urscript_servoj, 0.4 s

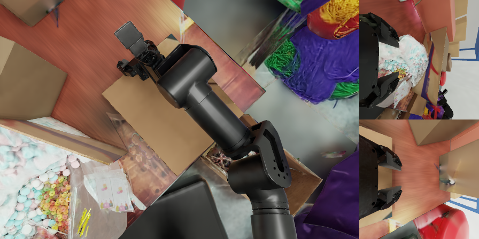R joints -70 -22 51 -57 -59 61 -6, 702 -151 89, 57 22 -79, 37 -93 0, 56. L joints 25 26 74 -151 8 75 -87, 268 442 269, 76 -33 -57, -39 -92 2, 82. Camera 433 -155 841, 2 -9 -100, -36 -93 8
servoj([-1.2180, -0.3799, 0.8932, -0.9971, -1.0369, 1.0568, -0.1012]) # right
rq_move(82) # right
servoj([0.4328, 0.4617, 1.2900, -2.6297, 0.1420, 1.3122, -1.5237]) # left
rq_move(0) # left

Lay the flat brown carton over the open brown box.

servoj([-1.2298, -0.2614, 0.9645, -0.7380, -0.9202, 0.8791, 0.0361]) # right
rq_move(81) # right
